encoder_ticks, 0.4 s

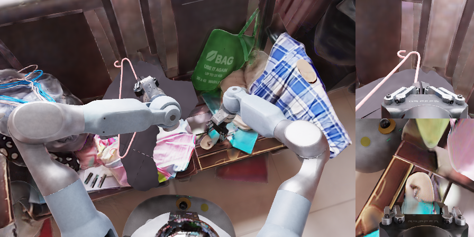R joints 25 67 -96 64 25 17 -59, 446 -121 47, -31 18 -93, 69 72 -9, 61. L joints 122 63 -82 -108 -150 -33 -79, 589 205 355, 66 43 -62, 57 -82 3, 6. Camera 132 20 1319, 30 2 -95, 7 -100 0
2327,2806,959,2778,2328,2243,1378,61,3435,2762,1112,824,339,1676,1145,6

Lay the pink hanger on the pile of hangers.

2333,2802,961,2785,2331,2240,1374,47,3435,2761,1112,823,338,1676,1145,0
